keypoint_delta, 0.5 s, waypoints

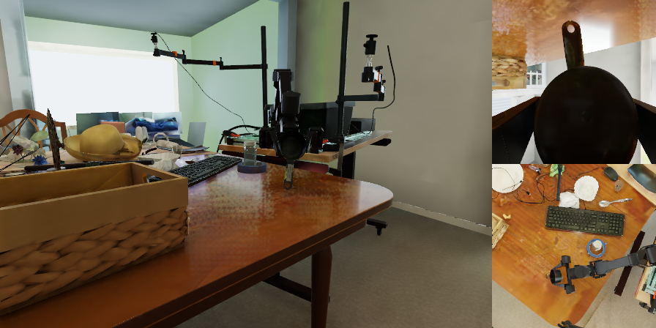R 126 114 811, -8 35 -93, 100 0 -9, 73. Camera 229, 0 19 98, 100 0 0

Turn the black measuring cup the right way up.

R502528528506533515497532515
